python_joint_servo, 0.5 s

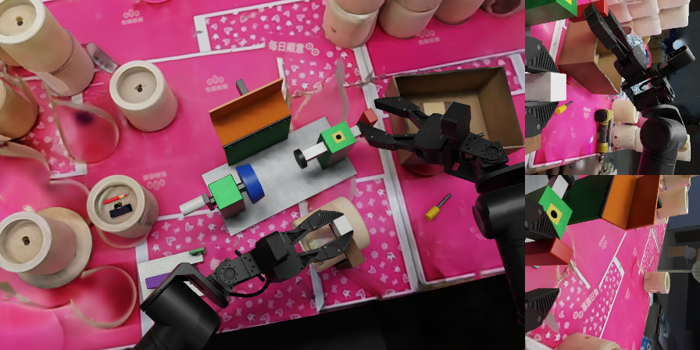R joints 14 -30 -15 -114 -18 32 44, 492 -278 168, 69 56 -46, 62 -78 -2, 58. L joints -6 34 -47 -125 16 26 -24, 280 -145 191, 21 -92 -32, -98 -22 -1, 32. Camera 213 28 1021, 24 -6 -97, -25 -97 0
right.servo_j([0.238, -0.532, -0.254, -1.989, -0.310, 0.551, 0.766])
right.gripper.move(0.058)
left.servo_j([-0.103, 0.585, -0.822, -2.185, 0.273, 0.459, -0.415])
left.gripper.move(0.032)

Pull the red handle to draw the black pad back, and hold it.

right.servo_j([0.274, -0.524, -0.283, -2.110, -0.317, 0.638, 0.727])
right.gripper.move(0.055)
left.gripper.move(0.000)
